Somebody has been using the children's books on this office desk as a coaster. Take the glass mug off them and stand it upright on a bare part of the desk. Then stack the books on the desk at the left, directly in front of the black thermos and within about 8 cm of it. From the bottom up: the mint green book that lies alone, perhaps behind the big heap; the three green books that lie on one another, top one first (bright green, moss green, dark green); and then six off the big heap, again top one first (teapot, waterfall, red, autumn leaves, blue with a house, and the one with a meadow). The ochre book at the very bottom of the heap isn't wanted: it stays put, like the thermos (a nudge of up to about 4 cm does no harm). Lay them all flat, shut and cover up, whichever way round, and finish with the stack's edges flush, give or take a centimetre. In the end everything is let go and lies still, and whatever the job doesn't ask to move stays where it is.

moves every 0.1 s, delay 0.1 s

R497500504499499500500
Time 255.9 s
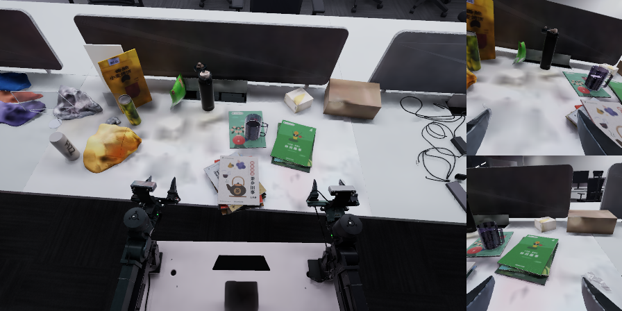C557 R587702353500503600600501500088 L443703357516504599597482485089

R493500508498499499500
R485496516496498499495
R481491523496497499495
R478487528497497499494
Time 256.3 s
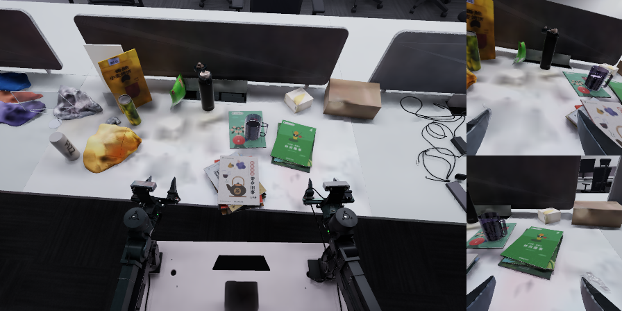C557 R581705358497514599600499503084 L443703357516504599597482485089

R477487529497497498500
R476488530496497498494
R476491530495496499495
R475493530494496499494
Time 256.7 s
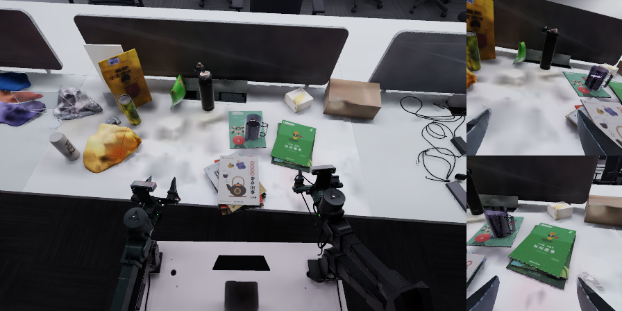C557 R573704369492523597600497509077 L443703357516504599597482485089

R474494530493496499500
R474496530493496499494
R475499529492496499500
R475500529491496499494
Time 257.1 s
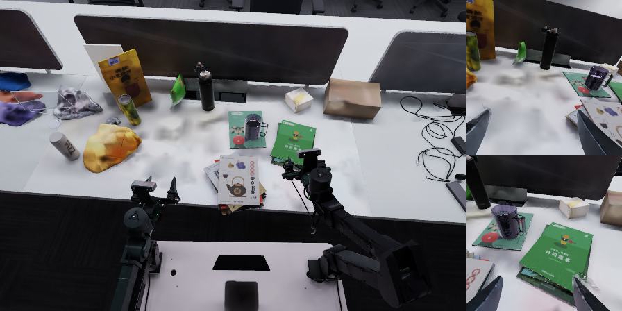C557 R563703381488533594599496514070 L443703357516504599597482485089

R474500529491496499500
R473502528491495498494
R473502527491495498500
R473501527491495499494
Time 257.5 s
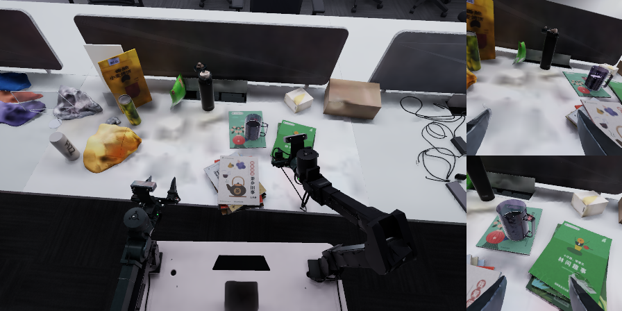C557 R554704393485544588598495520063 L443703357516504599597482485089

R473501527491495499500
R473503527490495499494
R473503527490495498500
R474503526490495498494
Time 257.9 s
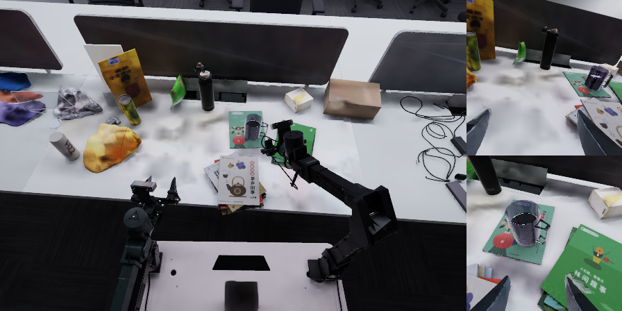C557 R544705404481555581596495526055 L443703357516504599597482485089

R474503526490495498500
R474504526490495498494
R473504525490495498500
R474504524490495498494
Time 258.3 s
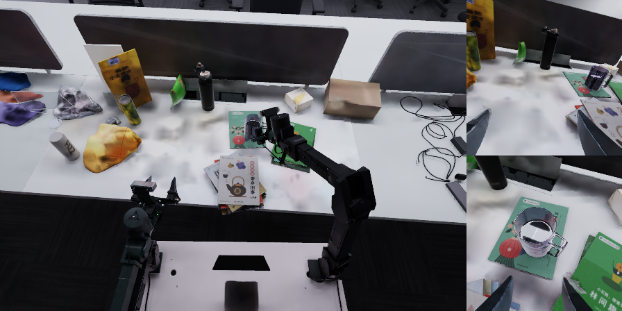C557 R535707416478565573595497531048 L443703357516504599597482485089

R477504521491496498500
R484503513493497499500
R487502510494497499500
R487500510495497499500
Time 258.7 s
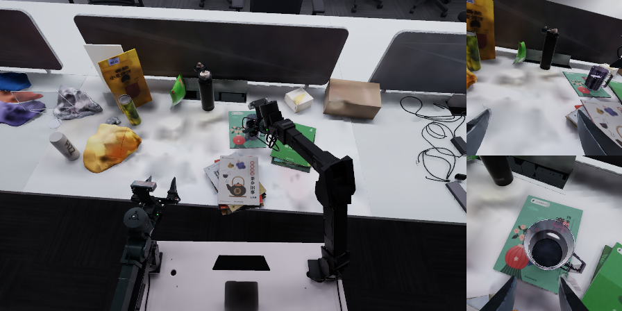C557 R528709423477572566594498535044 L443703357516504599597482485089

R488500509496497499500
R490500506497497499500
R492499505497498500500
R494498503
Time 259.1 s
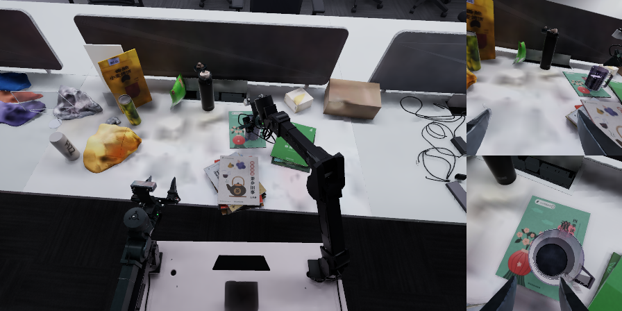C557 R525710427476575562593499537044 L443703357516504599597482485089

R494498502498498500495
R493498503498498500495
R492498504
R493499503498498500500
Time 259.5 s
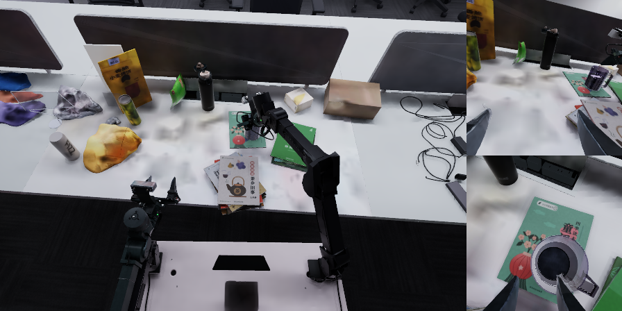C557 R523710429476576560593499538040 L443703357516504599597482485089

R495498501
R498497499
R499496498
R498496499
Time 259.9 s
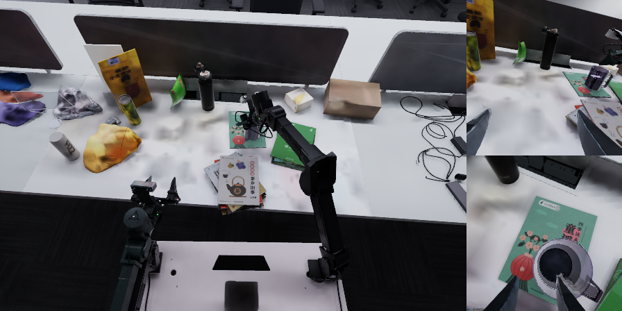C557 R523711429476577559592500539040 L443703357516504599597482485089

R498496499
R498496499
R499496499
R499496499
R499497500
R499497500
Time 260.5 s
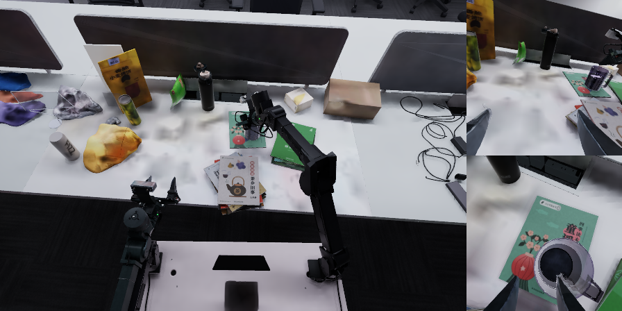C557 R522711429475577559592500539040 L443703357516504599597482485089

R500498500
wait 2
R498504505
R495510510
R494519514
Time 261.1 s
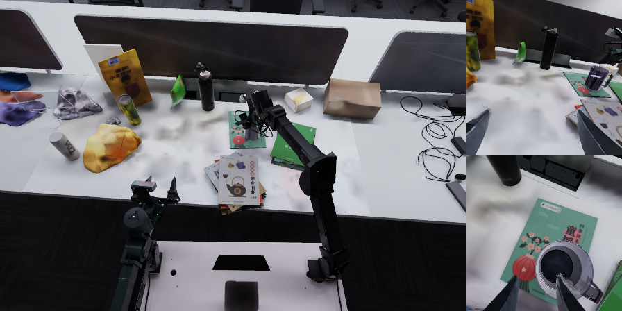C557 R521710431474576560592500539040 L443703357516504599597482485089

R494528513
R495528511
R496526510
R497519508501500500486
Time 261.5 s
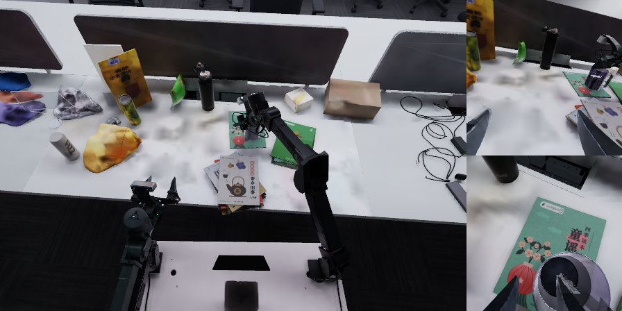C557 R519719434475577559592500539040 L443703357516504599597482485089

R498515505501500500486
R500511503500501500472
R500508502500501500479
R500506502500500500484
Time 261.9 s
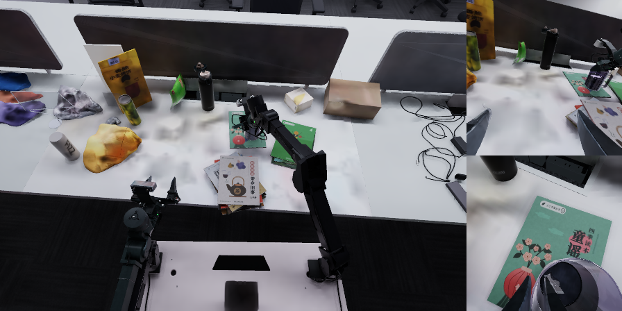C557 R519721436475577559592499539011 L443703357516504599597482485089

R499507501499500500490
R499507501499500500490
R499506501499500500490
R499506501
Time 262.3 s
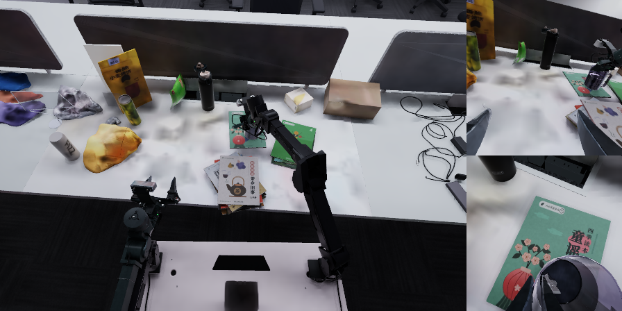C557 R519722436475577559592499539011 L443703357516504599597482485089

R499505501
R499505501
R500502500
R500498500
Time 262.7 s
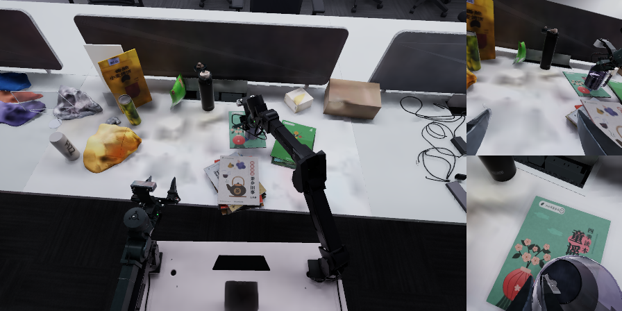C557 R519722436475577559592499539011 L443703357516504599597482485089

R501491498
R501484496
R503478492
R505471492
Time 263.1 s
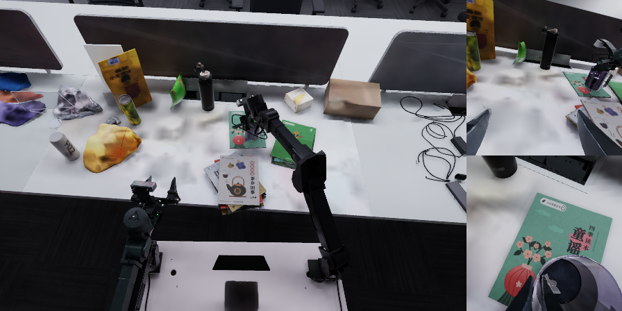C557 R519721434475579556592500540011 L443703357516504599597482485089

R505468492503501501490
R504467495505501501490
R502474499505501501490
R501480502505501501490
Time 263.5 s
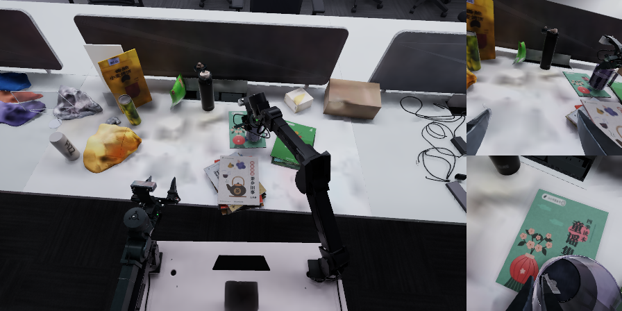C557 R521716430475579555592501540010 L443703357516504599597482485089

R501483504504501501490
R500481504505501501490
R500480505505501501490
R500482504504501501490
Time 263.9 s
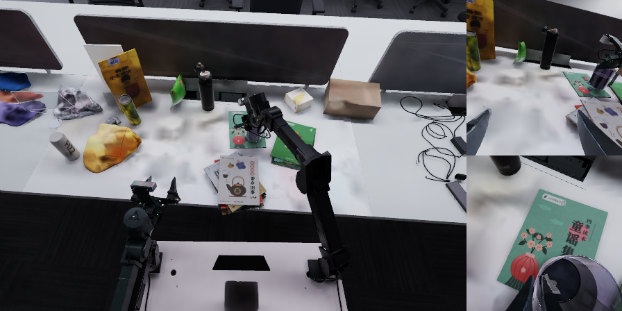C557 R521716430475579555592501540010 L443703357516504599597482485089

R501484504504501501490
R501489502
R501496501
hold
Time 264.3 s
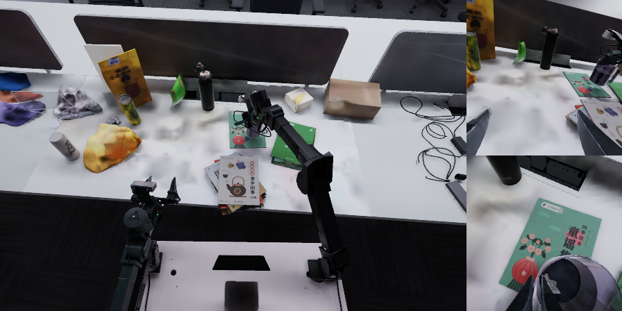C557 R521712431475577559592500540010 L443703357516504599597482485089

hold
hold
hold
R505499501
R510498502500501500490
